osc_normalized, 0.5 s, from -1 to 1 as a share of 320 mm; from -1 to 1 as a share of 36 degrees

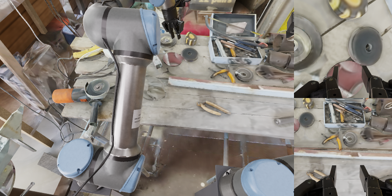R 368 -342 420, 47 -1 -88, 1 -100 2, 39. L 744 -6 104, -16 -31 -94, -51 -79 35, 38. Camera -114 9 764, 54 12 -83, 13 -99 -6

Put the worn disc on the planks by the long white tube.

[0.000, 0.000, 0.000, 0.000, 0.000, 0.000, 0.11, -0.016, -0.097, -0.106, 0.007, 0.051, -0.052, 0.12]
